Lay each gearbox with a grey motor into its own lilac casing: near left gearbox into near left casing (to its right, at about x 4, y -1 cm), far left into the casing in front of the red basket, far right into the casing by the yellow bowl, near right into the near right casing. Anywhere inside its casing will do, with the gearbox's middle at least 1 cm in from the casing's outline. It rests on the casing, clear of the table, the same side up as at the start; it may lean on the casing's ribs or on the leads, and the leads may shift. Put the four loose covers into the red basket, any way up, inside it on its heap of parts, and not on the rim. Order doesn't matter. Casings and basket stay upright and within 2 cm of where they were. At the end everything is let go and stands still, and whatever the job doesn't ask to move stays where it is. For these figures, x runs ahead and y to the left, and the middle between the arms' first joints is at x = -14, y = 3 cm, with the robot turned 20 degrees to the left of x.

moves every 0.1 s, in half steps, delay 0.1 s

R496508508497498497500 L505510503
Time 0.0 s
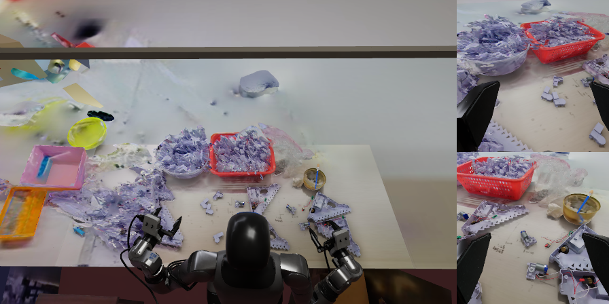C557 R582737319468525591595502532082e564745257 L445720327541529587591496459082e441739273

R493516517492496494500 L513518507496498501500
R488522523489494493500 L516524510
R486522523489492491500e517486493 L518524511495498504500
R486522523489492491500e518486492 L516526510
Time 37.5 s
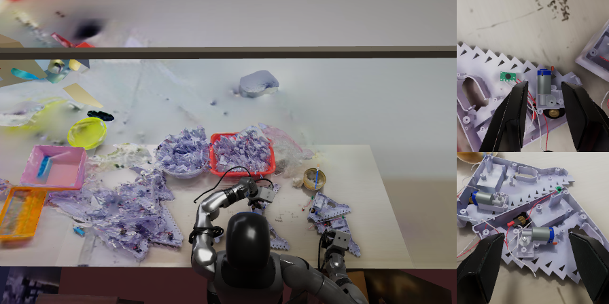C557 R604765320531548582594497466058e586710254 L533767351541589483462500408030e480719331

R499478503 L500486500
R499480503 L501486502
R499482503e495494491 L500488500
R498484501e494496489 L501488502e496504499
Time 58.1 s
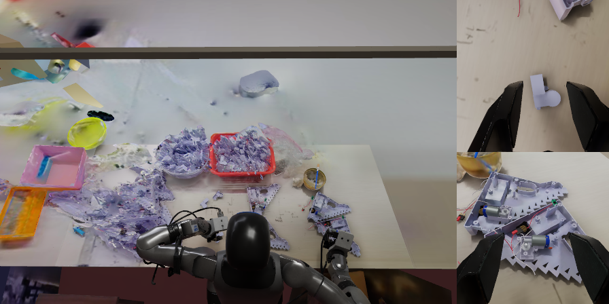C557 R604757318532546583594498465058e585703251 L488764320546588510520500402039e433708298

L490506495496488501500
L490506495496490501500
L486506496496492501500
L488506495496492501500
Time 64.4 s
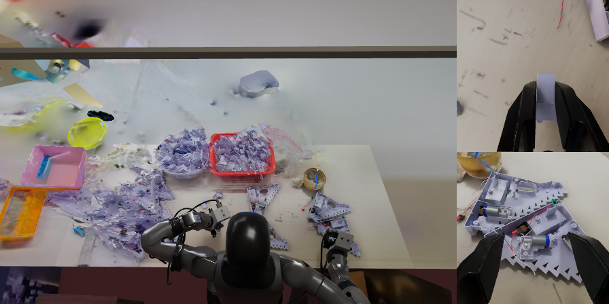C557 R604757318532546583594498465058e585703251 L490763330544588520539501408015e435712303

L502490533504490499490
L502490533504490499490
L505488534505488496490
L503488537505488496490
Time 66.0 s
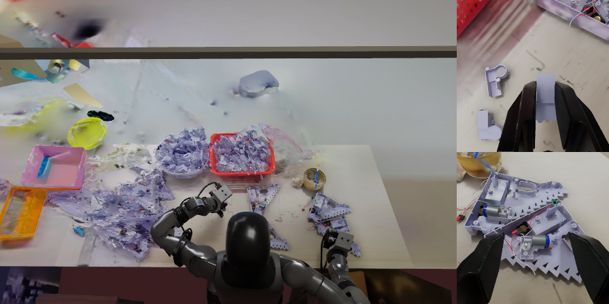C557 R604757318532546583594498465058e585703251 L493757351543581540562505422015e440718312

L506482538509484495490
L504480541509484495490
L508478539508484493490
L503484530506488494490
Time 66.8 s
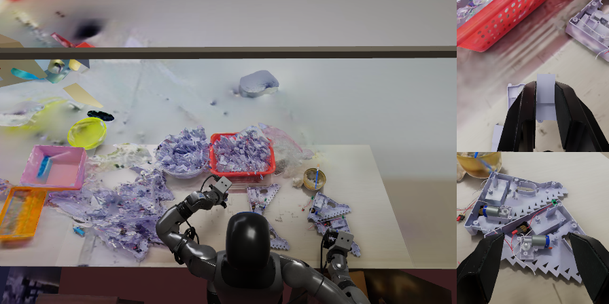C557 R604757318532546583594498465058e585703251 L494755361539576552574507434015e444721315

L506478540510484493490e519518515
L507482529507488496490e516516512
L500480532509488495490
L496480535510486497490
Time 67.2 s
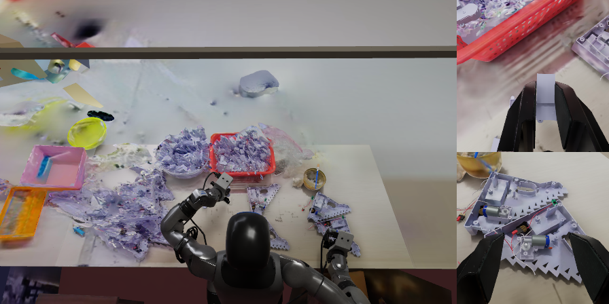C557 R604757318532546583594498465058e585703251 L496753366537574556579506440015e447723318

L504476541511484494490
L506474544511484494490
L505476542510484493490
L500482534509488495490
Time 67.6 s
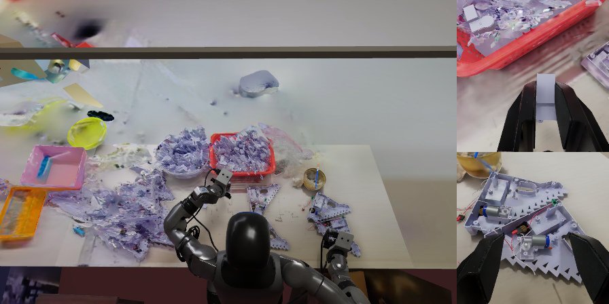C557 R604757318532546583594498465058e585703251 L497752371534571561584506446015e449724319

L501482531510488497490e518512509
L503478535511486496490e523512512
L503474541511484494490
L497476543511482496490
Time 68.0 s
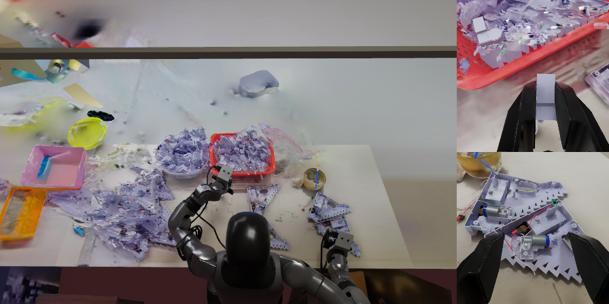C557 R604757318532546583594498465058e585703251 L498751376531569566588506452015e452726321

L501474542511484494490
L503476537511486494490
L503476537509488495490
L504476539510488497490
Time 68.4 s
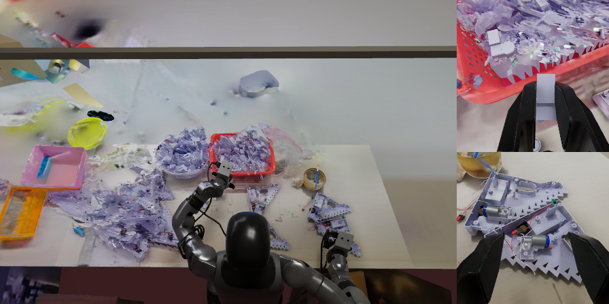C557 R604757318532546583594498465058e585703251 L498749381527566570592505460015e455726323

L502476539510486497490
L504478539510486497490
L504476539511486494490
L506476538509488495490
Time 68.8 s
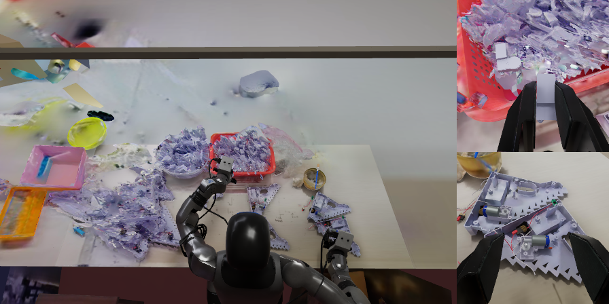C557 R604757318532546583594498465058e585703251 L499747387523563574594504467015e459726325

L504480539510488497490
L504484539510490497490
L506486540510490497490
L503484530508492498490
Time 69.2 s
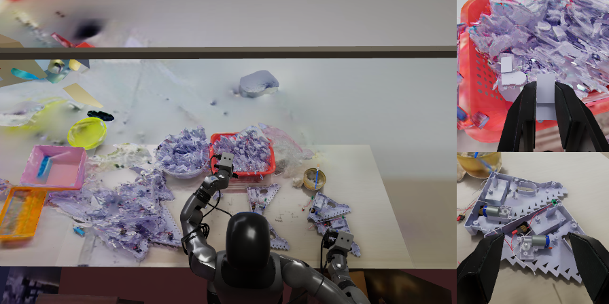C557 R604757318532546583594498465058e585703251 L499747393519561577597503474015e463725327

L505490528508494499490
L505496530510494499490
L509496529510494499490
L507498527510494497490
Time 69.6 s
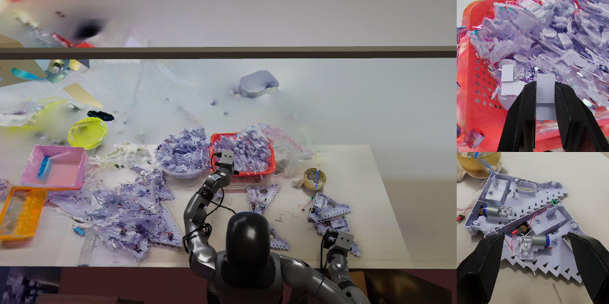C557 R604757318532546583594498465058e585703251 L500748397516559579598502479015e466725328

L505502523508494498490
L505504522508494499490
L508506518508496499490
L505506517508498499490
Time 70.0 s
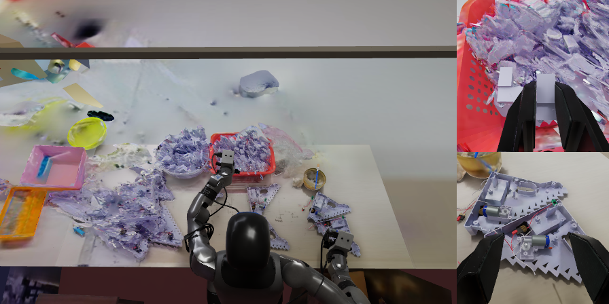C557 R604757318532546583594498465058e585703251 L500752400513558580599501483015e469726329

L504500511506500500490
L507498508505502503490
L509496508505502503490
L507498508
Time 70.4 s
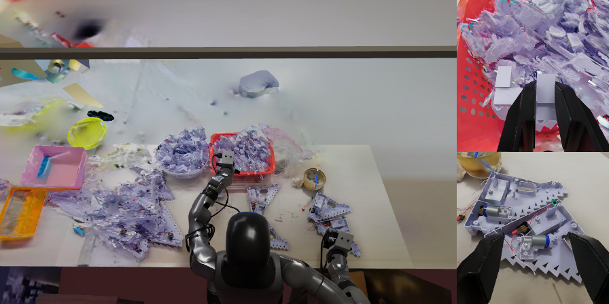C557 R604757318532546583594498465058e585703251 L500755401512557581599501484015e470726328

L507494508506502500490
L508492506506502500518
L508488506504502501518
L508486504504502501514
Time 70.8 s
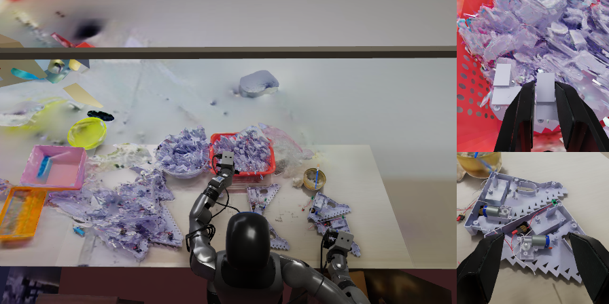C557 R604757318532546583594498465058e585703251 L500756401512557581599501485024e471727328

L508484504
L510482505507504502500
L508486504
L505490503
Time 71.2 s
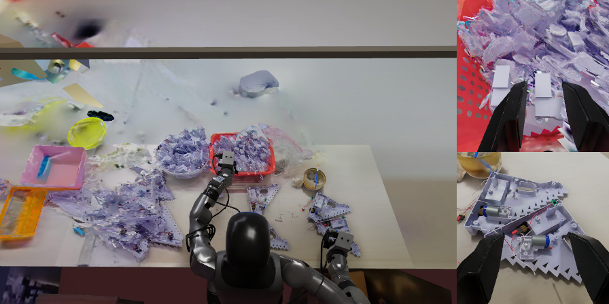C557 R604757318532546583594498465058e585703251 L500756402512556582599501484031e471727328

L504482499
L501472497
L501478497
L500478494
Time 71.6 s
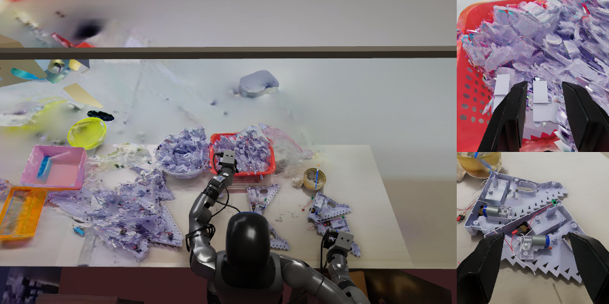C557 R604757318532546583594498465058e585703251 L501752402513554583598503483031e470726329

L499476490
L498470488
L503474489
L501486491e502504499
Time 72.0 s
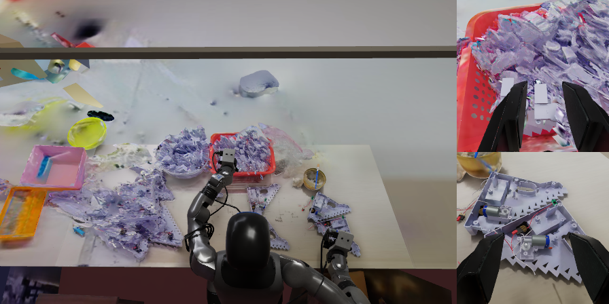C557 R604757318532546583594498465058e585703251 L500748401513554583598503483031e469725329

L501496496e504508499
hold
L494502500
L497504499
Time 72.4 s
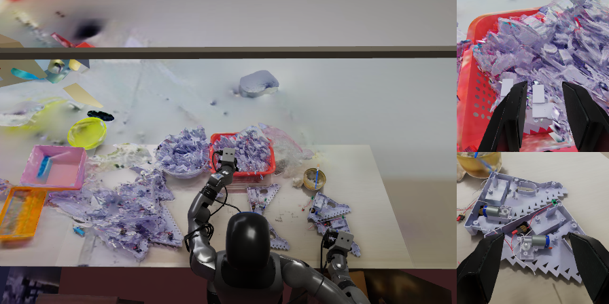C557 R604757318532546583594498465058e585703251 L501746400513555583598502483031e469725329

L499506498
hold
hold
hold
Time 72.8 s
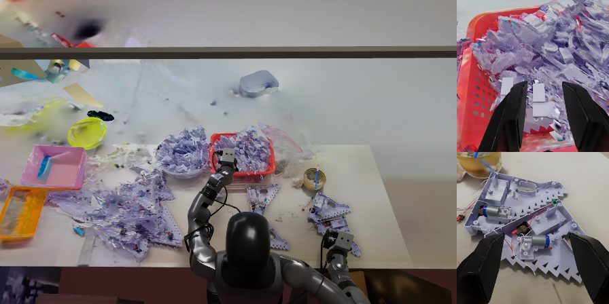C557 R604757318532546583594498465058e585703251 L500746400513555582598502483031e469725329

hold
L498492492498500501500
L495484483496502501500
L496482482
L491490478496506499500
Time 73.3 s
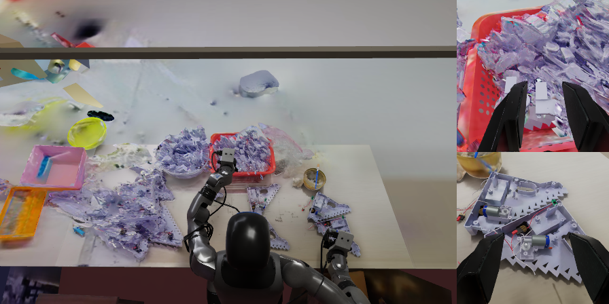C557 R604757318532546583594498465058e585703251 L500745399513555582598503483031e468725328

L488496475494508500500
L490496476494508500500
L493498477494508500500
L490504474494510500500
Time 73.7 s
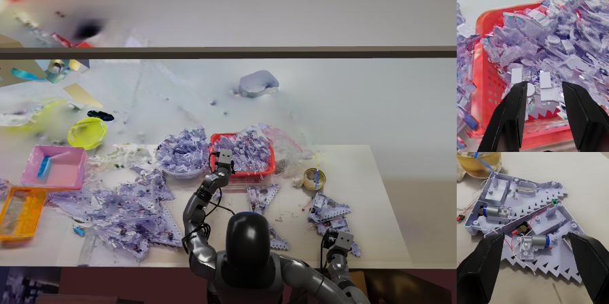C557 R604757318532546583594498465058e585703251 L497744395515558580598504479031e464725327

L483508472492510502500
L483508472492510502500
L493506477494508500500
L489506478494510500500
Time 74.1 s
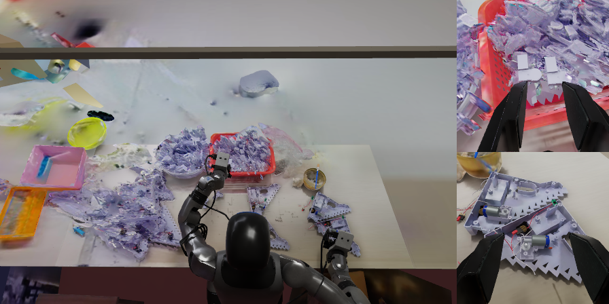C557 R604757318532546583594498465058e585703251 L494745391517561577596506474031e460726326

L488508476492512501500
L483512474490512503500
L487514473490514501500
L483514474490512501500
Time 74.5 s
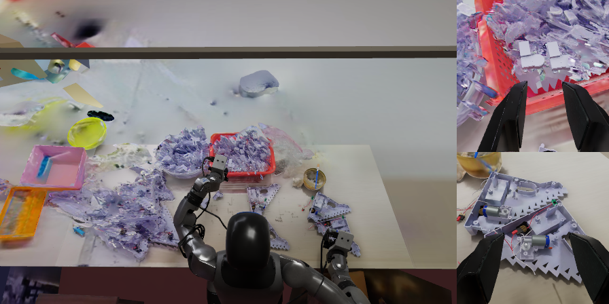C557 R604757318532546583594498465058e585703251 L491747387520565573595506468031e456725324

L488510476490512501500
L488510476490512501505
L486512475490512501505
L483514472489512504500
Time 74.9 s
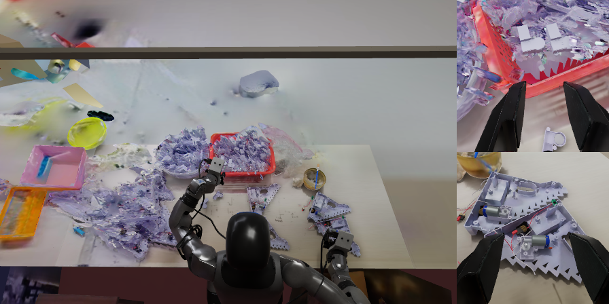C557 R604757318532546583594498465058e585703251 L488748383524569568592506461034e452724322

L483516472489514504500
L483516472489514504500
L488512481492510502500
L484512482492508502500
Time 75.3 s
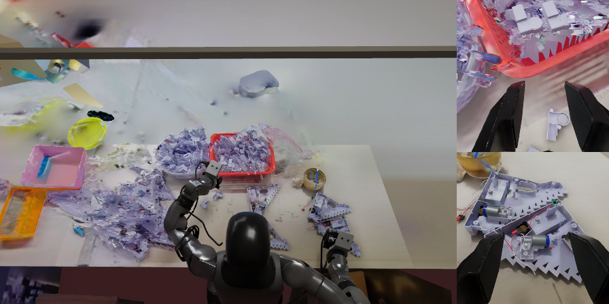C557 R604757318532546583594498465058e585703251 L485750378528573562588506453036e448722320

L483514478490510503500
L476514476489510506500
L478516476489512506500
L477516474489512506500
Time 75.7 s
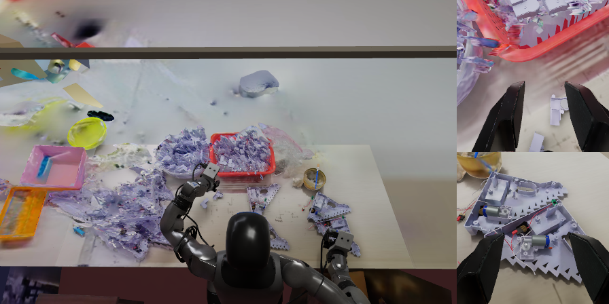C557 R604757318532546583594498465058e585703251 L482752375530577556585505447036e446721318

L477516474491512505500
L477516474489512504500
L476516476490510503500
L476514478490510503500e488498487
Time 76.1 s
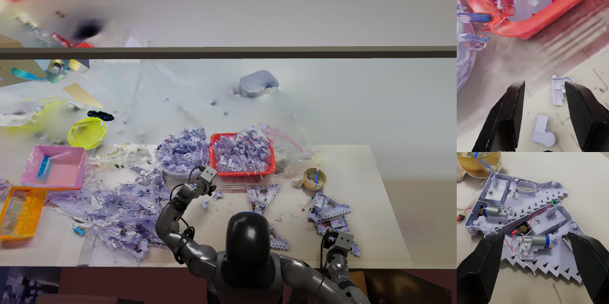C557 R604757318532546583594498465058e585703251 L479754370532581549580504440036e443719315

L478512478491510505500
L480508483493508504500
L480508483495506504505
L477514480494506502505
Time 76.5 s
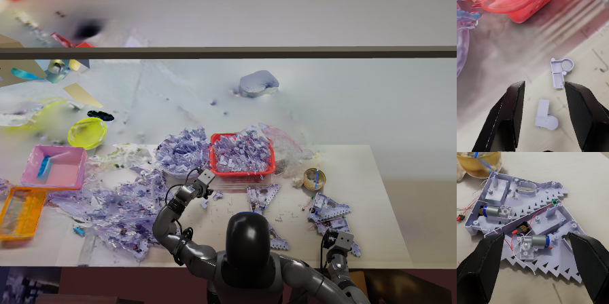C557 R604757318532546583594498465058e585703251 L476756366533584542576503435037e441718313

L476514478494506502500
L479512481494506502500
L484510482494506502500
L483510485495506504500
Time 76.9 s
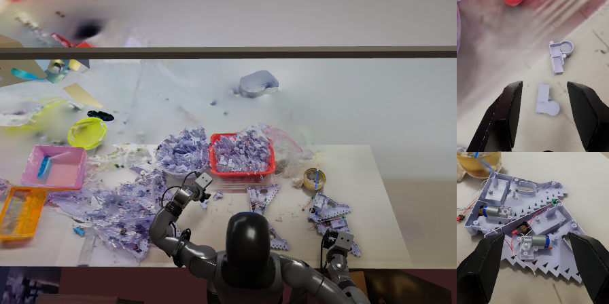C557 R604757318532546583594498465058e585703251 L473758363534586538573501431040e439716310

L483510486495504504500
L484510488496504501500
L485506492
L487508493498500501500
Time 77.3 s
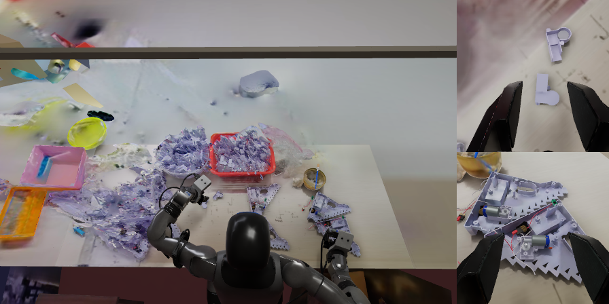C557 R604757318532546583594498465058e585703251 L471760360534588534570500428040e438715309

L490508495
L487510493498500501500
L486508494
L486506496498500501500
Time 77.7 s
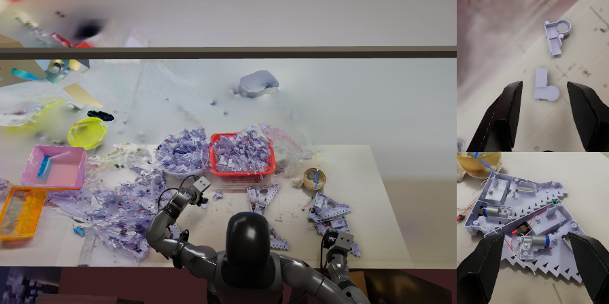C557 R604757318532546583594498465058e585703251 L470761359535588533569500427040e437715308

L488506495
L488506495499500503500
L488506495
L488506495
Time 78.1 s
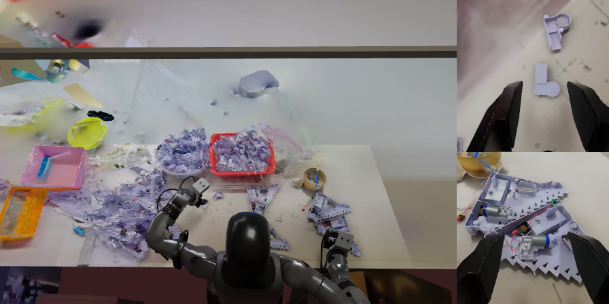C557 R604757318532546583594498465058e585703251 L469762358534588531568500426040e437715307

L489506497498500501500
L489506499
L490508501
L492508502
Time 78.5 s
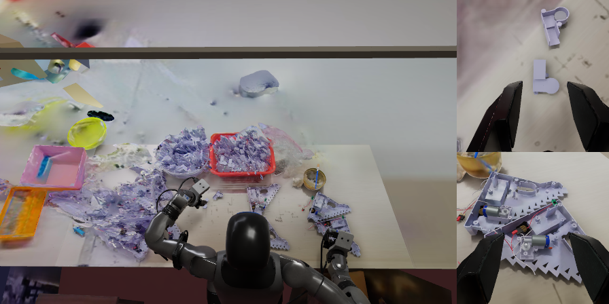C557 R604757318532546583594498465058e585703251 L468763357535589530566499425040e437715307

L492510501
L492510501
L492510501
L492508502
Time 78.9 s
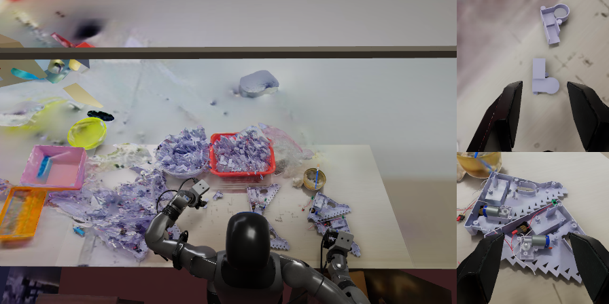C557 R604757318532546583594498465058e585703251 L468764356535589530566499425040e437715307

L492504502
L490502503
L490502501
L490502501
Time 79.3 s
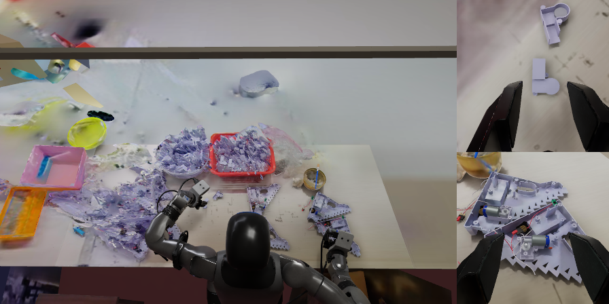C557 R604757318532546583594498465058e585703251 L468765357535589530566499425040e437716307

L494500502
L496498501
hold
hold
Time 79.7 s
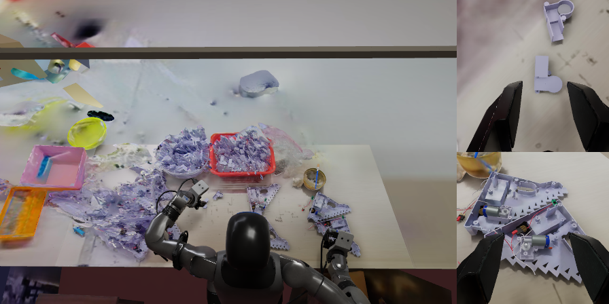C557 R604757318532546583594498465058e585703251 L467765357534589530567499426040e437716306

hold
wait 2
L506510505498502501500
L512518511
L513526515499502503500
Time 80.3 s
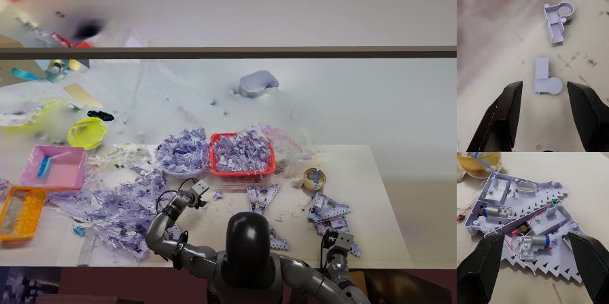C557 R604757318532546583594498465058e585703251 L468766357535589530567499426040e437716307

L507524510
L505524509501502502500
L505526509
L507522508
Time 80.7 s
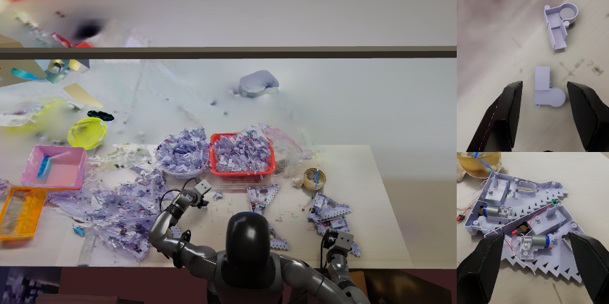C557 R604757318532546583594498465058e585703251 L470770359535589529566498425040e439719309

L504520505
L503520503
L503518503
L503516503
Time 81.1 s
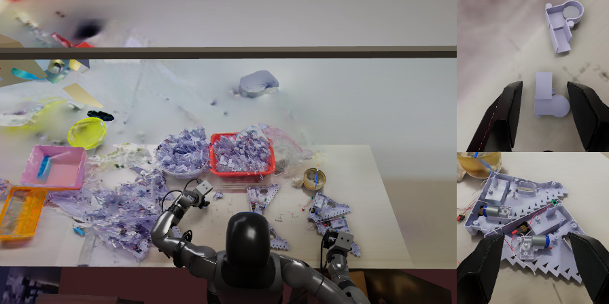C557 R604757318532546583594498465058e585703251 L471773360535589529566498425040e440721310

L503512501
L503510501
L500506500
L503504501
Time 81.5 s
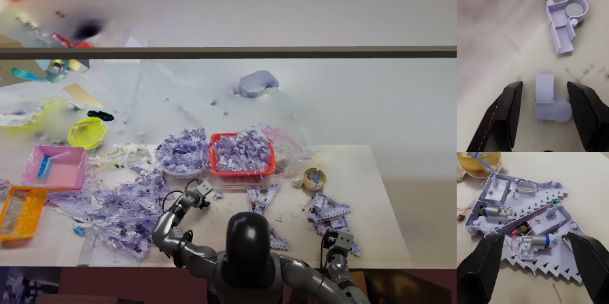C557 R604757318532546583594498465058e585703251 L471775360535589529566499425040e440722310

L502504499501502502460
L500504500499502503460
L500502500499502503475
L502502499498502501486
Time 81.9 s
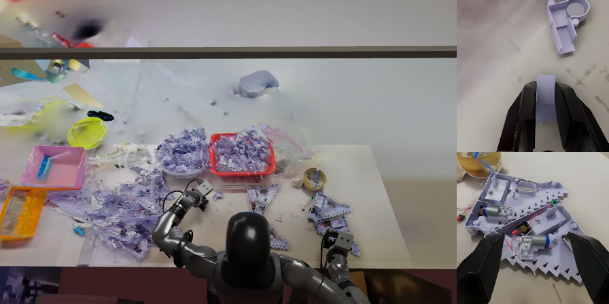C557 R604757318532546583594498465058e585703251 L471775360535589530566499425015e440722310

L501502497500500500486
L501502497500500500486
L502488499
L502478499
